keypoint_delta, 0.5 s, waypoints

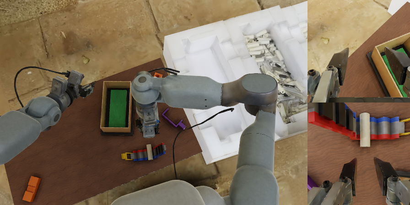R -20 1193 237, 2 94 -34, -99 -3 -15, 26. L -259 1095 442, 28 71 65, 92 -1 -40, 52. Camera 1447, 0 95 30, 100 0 0

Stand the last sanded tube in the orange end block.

R494557476505491480514494482 L500500500496500502504500498
